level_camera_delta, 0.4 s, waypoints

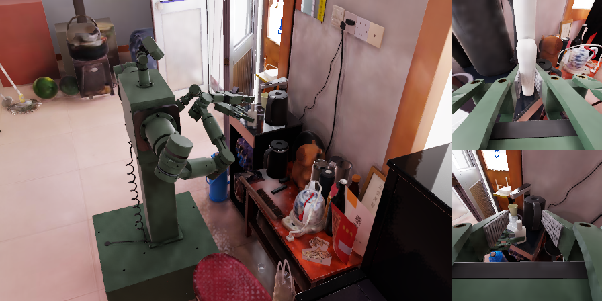R 111 922 1836, 58 34 74, 79 -1 -62, 59. L 145 1101 1922, 90 35 -25, -27 0 -96, 20. Camera 1385, 0 56 83, 100 0 0

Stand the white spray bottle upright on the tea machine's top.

R500500500500500500501 L500504500500500500539
